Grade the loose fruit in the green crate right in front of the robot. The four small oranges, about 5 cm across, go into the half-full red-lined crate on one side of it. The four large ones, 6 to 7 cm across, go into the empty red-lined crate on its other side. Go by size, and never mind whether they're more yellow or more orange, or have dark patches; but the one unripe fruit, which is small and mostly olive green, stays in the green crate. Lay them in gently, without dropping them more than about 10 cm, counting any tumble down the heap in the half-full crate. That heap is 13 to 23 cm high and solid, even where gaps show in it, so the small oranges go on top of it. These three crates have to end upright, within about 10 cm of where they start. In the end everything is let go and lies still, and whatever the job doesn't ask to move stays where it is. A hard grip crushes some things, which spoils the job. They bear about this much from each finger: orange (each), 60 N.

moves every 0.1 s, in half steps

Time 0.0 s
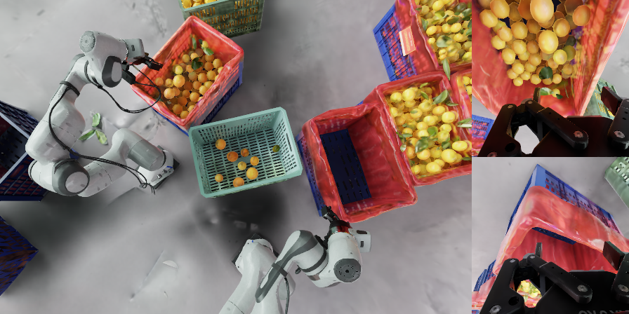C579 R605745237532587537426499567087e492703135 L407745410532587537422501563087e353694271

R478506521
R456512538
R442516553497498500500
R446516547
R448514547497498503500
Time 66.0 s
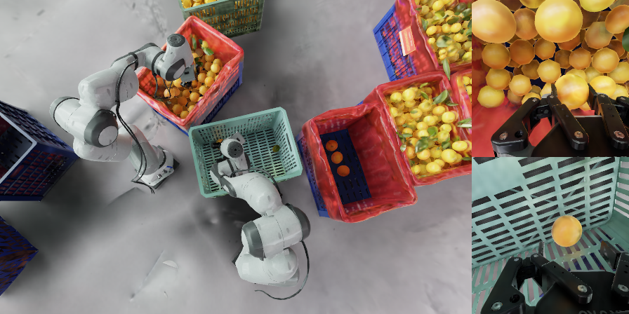C579 R481820327479594528402478499081e532690227 L444788404501600501553498585044e381676312

R495514507 L504506499
R495512507 L503506497
R494514508 L504508499
R495514507 L503508500
R497508505 L503502500
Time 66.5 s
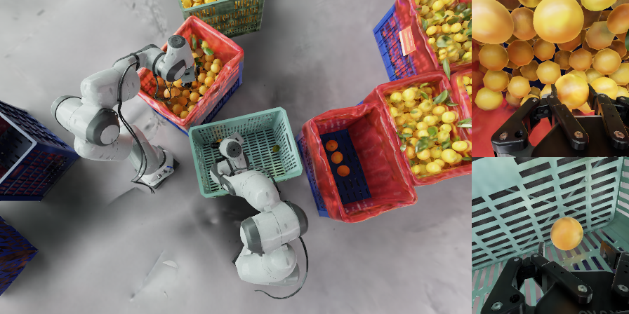C579 R480823328479594528402478499081e531692229 L444790404501600501553498585044e382676313

R498502504 L503500497
L505496496
L505496496
L503496497
L503496497
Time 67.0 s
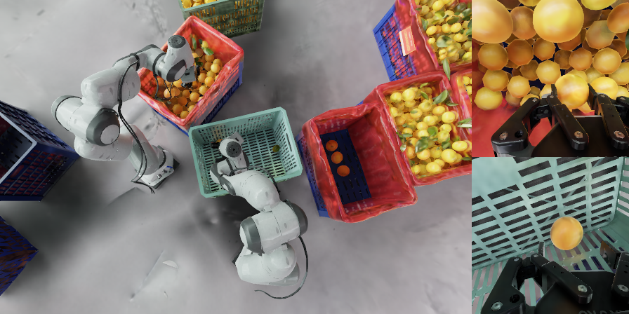C579 R480823328479594528402478499081e531693230 L444790404502600501553498585044e382676313

hold
hold
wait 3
R494522502 L500522500
R489538506 L500540500
R486544509 L501550502
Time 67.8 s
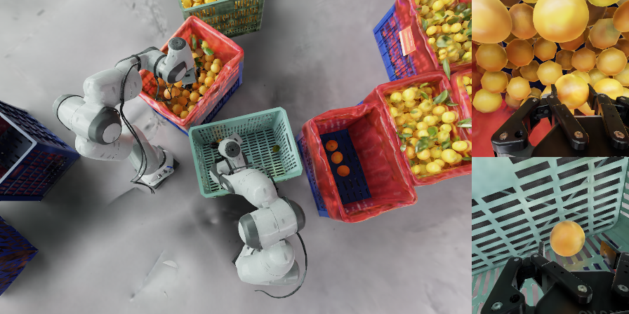C579 R478828329479594528402478499081e529695233 L444795403502600500554499584044e384676314

R494520508 L503528503
R497510505 L501516502
R497512505 L501518502
R495520504 L501524502
R496518508 L503522503
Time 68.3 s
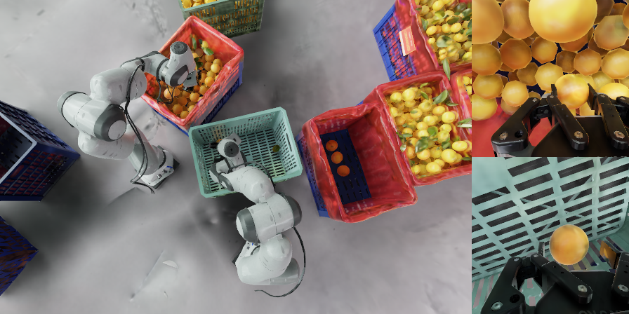C579 R477832330479594528402478499081e528698236 L444800403502600500554499584044e387676316

R498512507 L501516502
R497512505 L500516500
R497512505 L501518502
R497512505 L503516503
R498506504 L501510502
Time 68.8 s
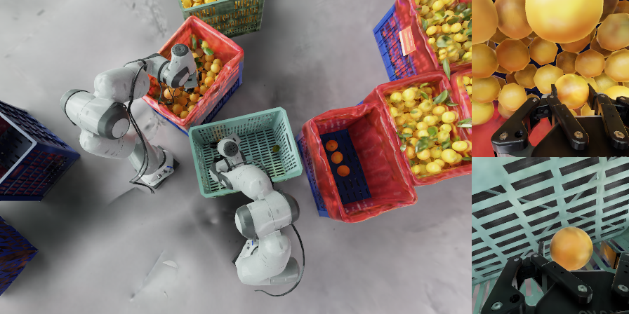C579 R476836331479594528402479499081e527701239 L444803404502600500554499584044e389676318

L500504503
hold
hold
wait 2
R502498499500502500460 L500502500500500500522
R500498497500502500460 L500502500500500500522
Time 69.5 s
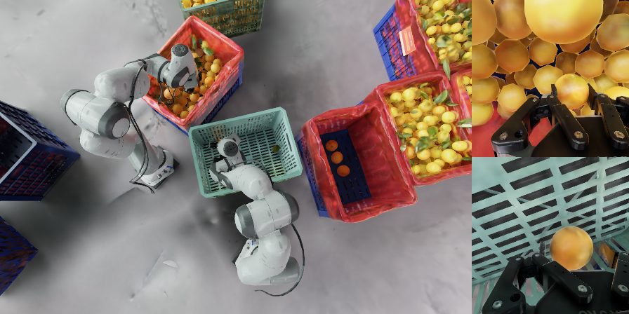C579 R476836332479594528402478500073e527701239 L444804404502600500554499584046e389676318

R500498497500500500460 L500500500500500500522
R499500498500500500460 L500500500500500500516
R500500500500500500460 L500500500500500500507
R500500500500500500460
R500500500500500500460
